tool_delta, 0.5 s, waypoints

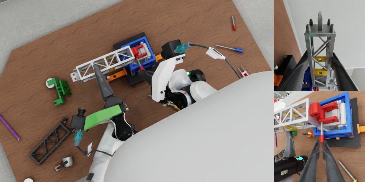R 17 701 166, -61 63 48, 79 50 35, 6. L -88 692 159, -41 -1 91, 6 -100 2, 32. Camera 817, 0 99 17, 100 0 0

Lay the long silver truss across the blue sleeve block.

R503500503500500500498 L500500500500500500498
